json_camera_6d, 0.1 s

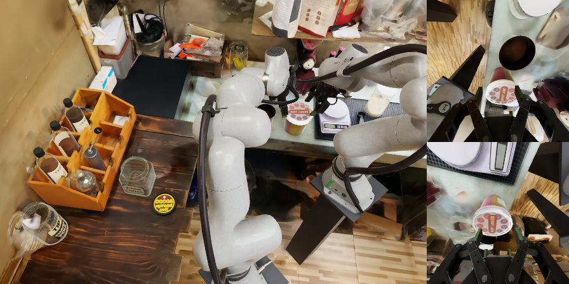R 437 -155 1440, -32 57 76, 10 82 -57, 75. L 313 -148 1437, 25 55 80, -9 -81 58, 75. Camera 1253, 0 -58 -82
{"right": {"position": [0.437, -0.155, 1.440], "rotation": [0.941, 0.110, 0.320, 0.099, 0.815, -0.570], "gripper": 0.075}, "left": {"position": [0.313, -0.148, 1.437], "rotation": [-0.964, 0.219, 0.149, -0.093, -0.808, 0.582], "gripper": 0.075}}

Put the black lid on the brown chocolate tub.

{"right": {"position": [0.389, -0.133, 1.414], "rotation": [0.936, 0.059, 0.348, 0.158, 0.810, -0.564], "gripper": 0.075}, "left": {"position": [0.271, -0.117, 1.405], "rotation": [-0.957, 0.267, 0.113, -0.155, -0.801, 0.578], "gripper": 0.075}}
